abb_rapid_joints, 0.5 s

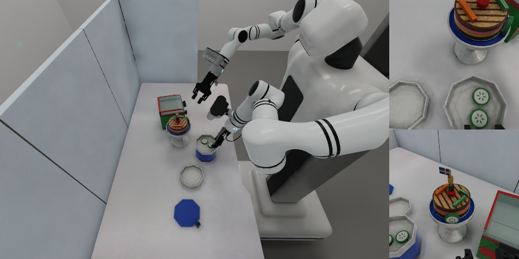R joints 0 76 -103 -110 72 47 -24, 368 -222 172, 54 45 -71, 64 -76 0, 37. L joints -70 -106 150 102 137 81 -262, 286 -11 110, 32 -15 -94, -41 -91 0, 37. Camera 375 431 730, 0 -64 -77, -100 -1 0
T_ROB_R: MoveAbsJ [-0.3,75.9,-103.2,-109.9,72.2,47.3,-24.1], vmax, fine, tool0;
T_ROB_R: g_MoveTo 37.0;
T_ROB_L: MoveAbsJ [-70.1,-106.2,149.5,102.3,137.1,81.4,-261.6], vmax, fine, tool0;
T_ROB_L: g_MoveTo 37.4;

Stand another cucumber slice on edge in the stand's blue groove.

T_ROB_R: g_MoveTo 36.4;
T_ROB_L: MoveAbsJ [-70.1,-107.6,150.0,97.1,137.3,78.2,-259.1], vmax, fine, tool0;
T_ROB_L: g_MoveTo 37.5;
